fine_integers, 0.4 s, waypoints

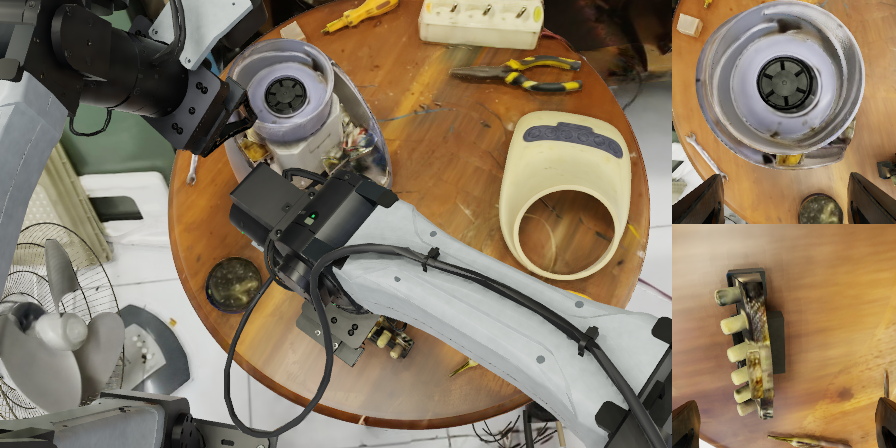R 183 38 87, 13 -8 -99, 88 -45 15, 86. L 309 192 238, 41 -27 -87, -56 -83 -1, 61. Camera 13 -3 730, 35 13 -93, 16 -98 -8
18276,3848,8739,25654,15618,1081,8567,30949,19214,23775,27747,-8621,7411,6056

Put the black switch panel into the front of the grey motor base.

18128,4174,8922,25445,15887,935,8618,31235,18461,23749,27240,-9094,7664,6014
